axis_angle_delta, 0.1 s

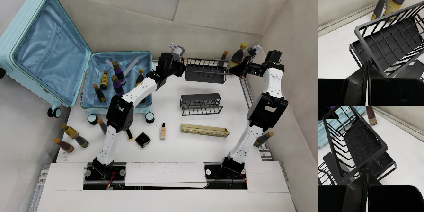R 495 -365 225, 53 83 -20, 78 -56 -27, 0. L 527 -120 211, 65 -72 -23, -69 -69 23, 0. Camera -151 26 953, 50 0 -87, -1 -100 -1

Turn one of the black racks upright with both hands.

right position: 0.7 3.9 0.6; rotation: 0.60 0.30 0.74 7.5
left position: -1.6 -2.3 1.8; rotation: -0.34 -0.14 -0.93 4.4
